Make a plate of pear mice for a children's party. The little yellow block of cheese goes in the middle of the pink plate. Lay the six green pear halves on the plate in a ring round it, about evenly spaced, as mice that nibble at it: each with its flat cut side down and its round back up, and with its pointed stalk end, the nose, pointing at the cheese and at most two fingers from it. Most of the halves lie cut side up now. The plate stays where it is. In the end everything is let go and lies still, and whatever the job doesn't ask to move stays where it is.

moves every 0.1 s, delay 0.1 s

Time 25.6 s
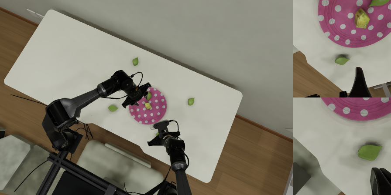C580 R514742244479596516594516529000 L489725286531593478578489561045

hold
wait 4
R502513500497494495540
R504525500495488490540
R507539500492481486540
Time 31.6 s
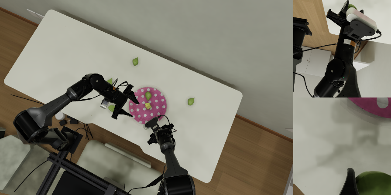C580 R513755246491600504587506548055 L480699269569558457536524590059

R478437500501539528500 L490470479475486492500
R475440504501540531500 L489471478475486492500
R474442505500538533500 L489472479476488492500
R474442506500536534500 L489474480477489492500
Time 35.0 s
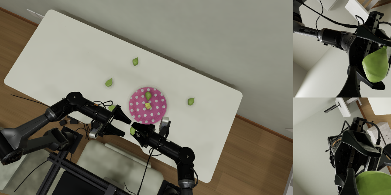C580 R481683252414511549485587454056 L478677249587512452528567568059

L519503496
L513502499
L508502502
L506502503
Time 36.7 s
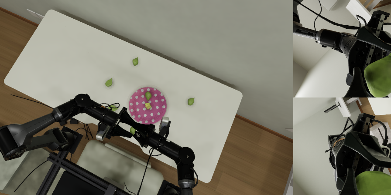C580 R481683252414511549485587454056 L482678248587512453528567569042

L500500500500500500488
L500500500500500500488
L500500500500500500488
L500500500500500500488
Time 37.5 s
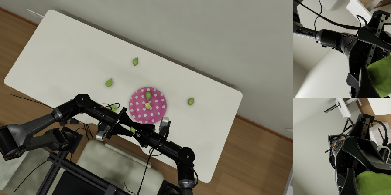C580 R481683252414511549485587454073 L483678248587512453528567569035

R500500500500500500516 L500500500500500500504
hold
R506499496500501499500 L490501507502499500500
R513498493500503498500 L479501513504498501500
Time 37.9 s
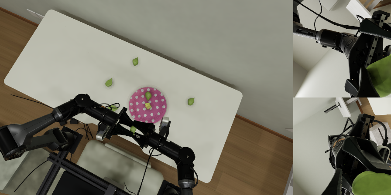C580 R482682252414511550485588454081 L482678250588513454527567570035

R524500489499506496500 L478512519518502501500
R532504487497508495500 L481522517531507501500
R538517495494507490500 L490532516542514499500
R541528504491505485500 L497538517547519499500
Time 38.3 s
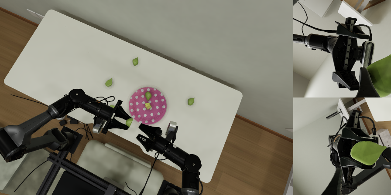C580 R493683249419518556487588454081 L477685257585528455533540586035

R540538514489502482500 L501541518547523499500
R539543521488500480500 L502542518547525499500
R539546524488497480500 L502541517545528498500
R540547525488496480500 L502540517544531498500
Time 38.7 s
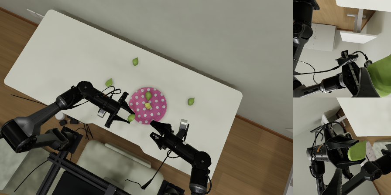C580 R504694254424538553504584446081 L479697263574548453554500584035

R541548525489494480500 L502540517543534497500
R540548524489493480500 L502540517542535497500
R540547524490492479500 L502539517540537498500
R540547523490492479500 L502539518538539498500
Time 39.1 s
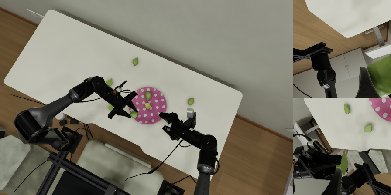C580 R518710263432561540530573438081 L481711270556569454582462543035

R541547523491491478500 L502538520537540498500
R542547523492491478500 L502538519536542498500
R541547524492490478500 L502538519534544499500
R540547524493490477500 L502537520533545499500
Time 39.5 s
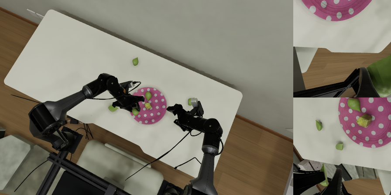C580 R530723270443577529550560438081 L482723275540582459588454493035

R540547523493490477500 L502537521531546500500
R540546523493490477500 L503536522529546501500
R541546524494490476500 L503535522528547502500
R540545524494490476500 L503535523526548503500
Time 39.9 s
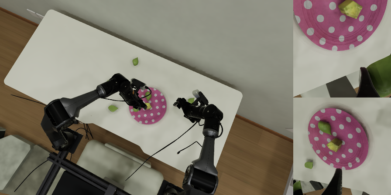C580 R545739278463592515573538443081 L484736282519594472565466432035

R539543523495491477500 L503534523525550505500
R538542523495491478500 L504534524524550506500
R534537521496492480500 L503532523521549507500
R531533518497493481500 L504531522519548508500
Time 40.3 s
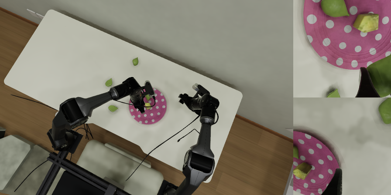C580 R556752285483598507585518451081 L486748288502599488518488402035

R527528515497495484500 L504526520516542508500
R524524514498496486500 L503522519514537507500
R519518512499497489500 L503516516511529506500
R515515509499498491500 L503512514509523505500
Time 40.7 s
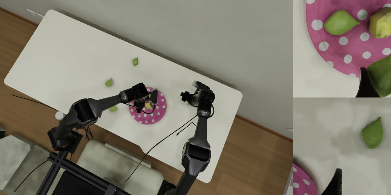C580 R563758289496600504590505456081 L487757293492600501479499402035

R510509506500499494500 L502505510506514503500
R506506504500500496500 L501501506504508501500
R504503503 L501498504502504500500
R504503503 L501497504502502500500
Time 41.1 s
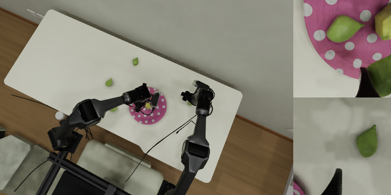C580 R564760289498600503590503457081 L488758294490599503471501404035

R503503503 L501497504
R503503502 L500498503
R502502502 L500498502
R502501502
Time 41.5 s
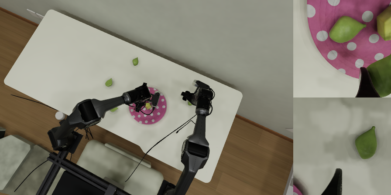C580 R565760289499600503590502456081 L488758294491599505470502404035

hold
hold
hold
hold
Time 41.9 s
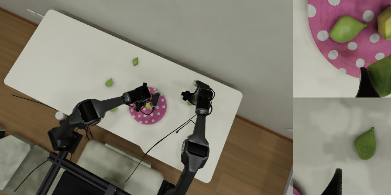C580 R565760290500600503590501456081 L488758294490599505470502405035

R503516505500500500494 L498514501500501499500
R507531511500499500494 L497528502
R507538510499499500488 L496535502
R505538507499499500488 L495537502
R503528504499499500488 L495529502
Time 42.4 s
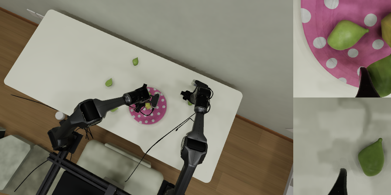C580 R566773292499600500590501456065 L488767294492599505468503405035

R503519503500499500491 L496522502
R503508503501499500495 L496514502
R503502503 L496508502
R503499503 L496505501
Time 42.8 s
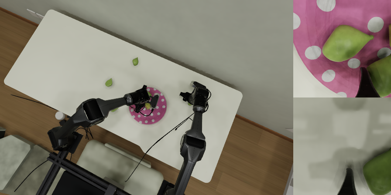C580 R566776292499600500590501456058 L488770294492600506468503405035

R503499503 L496505501
R502500502 L496505501
R502500502 L496505501
R502500502 L496504501
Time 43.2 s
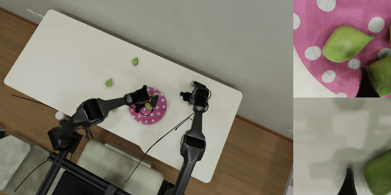C580 R566776292499600500590501457058 L487771294492600505468503405035

L497503501
hold
hold
hold
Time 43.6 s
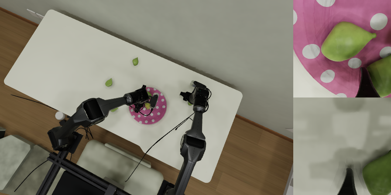C580 R566776293499600501590501457058 L487772295491599505469502405035

hold
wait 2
R500500500500500500494 L500499500500500499514
R500499500500500500494 L500499500500500499512
R500500500500500500488 L500499500500500499506
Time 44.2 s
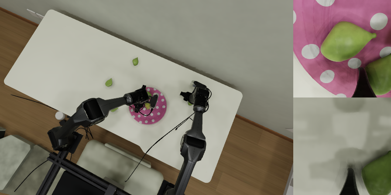C580 R566776293499600501590501457053 L486772295491599505469502405046

R499500500500500500488 L501498500
R500500500500501500488 L501490500
R500499500500500500488 L501482500
R500500500500500500488 L500469500
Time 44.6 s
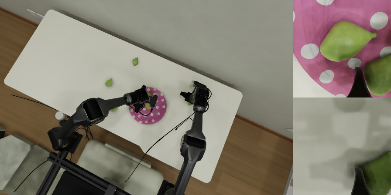C580 R566776293499600501590501457037 L487771295492600506469503405046

R500500500500500500488 L499460500
R499488498501500500488 L487455506499503501500
R499476497501500500494 L477453512498506500500
R488457493502498500494 L463465520497508499500
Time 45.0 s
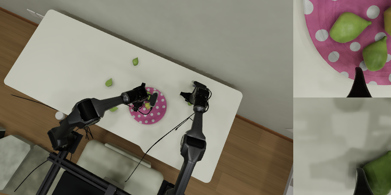C580 R566773292500600501590501457035 L483756298493600506465503406046

R479443490502496500494 L452479525496509499500
R455450484499489500504 L447490527496509499500
R434464481497483501500 L448494528498509497500
R418479477494478502500 L451495529499509496500
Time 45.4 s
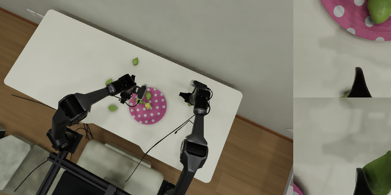C580 R556758288499600501593501464035 L466753307493600502459499409046

R415486477494476502500 L453495529500509495500
R416488477496476501500 L454499528501507495500
R418489476497476501500 L456502527501506496500
R422495477497476501500 L462506523500504497500
